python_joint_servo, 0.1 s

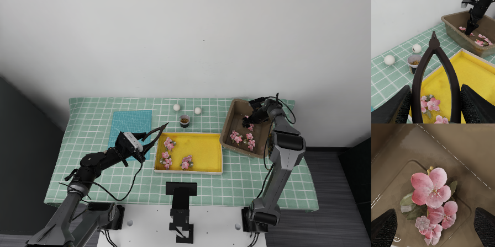R joints -10 122 -87 12 48 -40, 455 -351 39, 22 10 -97, 37 -93 -1, 77. L joints 0 55 -27 -85 44 102, 250 139 238, 63 -67 -39, -73 -68 0, 49. Camera -91 -25 926, 52 2 -86, 2 -100 -1
right.servo_j([-0.166, 2.138, -1.519, 0.201, 0.830, -0.693])
right.gripper.move(0.077)
left.servo_j([-0.005, 0.957, -0.474, -1.477, 0.765, 1.780])
left.gripper.move(0.049)

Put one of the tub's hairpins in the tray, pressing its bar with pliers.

right.servo_j([-0.155, 2.153, -1.511, 0.210, 0.795, -0.702])
right.gripper.move(0.078)
left.gripper.move(0.030)
